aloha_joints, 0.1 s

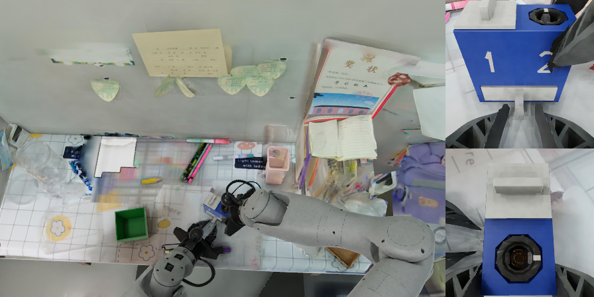R joints -13 -47 -23 -107 78 36 -10, 376 -21 58, 22 40 -89, 88 -48 0, 44. L joints 112 -65 -58 -112 -15 25 11, 344 27 28, 72 -39 -58, -47 -88 1, 29. Camera 66 -32 1227, 41 2 -91, 4 -100 -1
[1.948, -1.130, -1.006, -1.959, -0.264, 0.429, 0.188, 0.35, -0.230, -0.822, -0.403, -1.869, 1.358, 0.629, -0.168, 0.53]

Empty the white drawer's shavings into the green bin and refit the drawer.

[1.930, -1.139, -1.002, -1.943, -0.264, 0.429, 0.183, 0.34, -0.230, -0.822, -0.403, -1.869, 1.358, 0.629, -0.168, 0.36]
